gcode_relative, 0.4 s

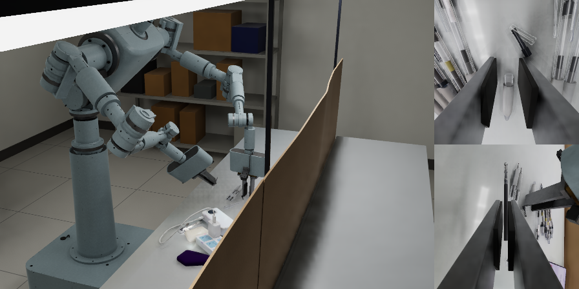R 384 -41 79, 45 58 -68, 77 13 63, 4. L 510 33 14, 0 0 -100, -99 14 0, 21. Camera 1001 -1676 867, -32 88 -34, 94 34 0

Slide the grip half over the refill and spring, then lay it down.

T1 G91 G1 X0.0 Y0.0 Z0.0 A0.0 B0.0 C0.0 S0.0
T2 G91 G1 X-1.1 Y2.4 Z0.9 A-2.5 B0.2 C-0.6 S19.5
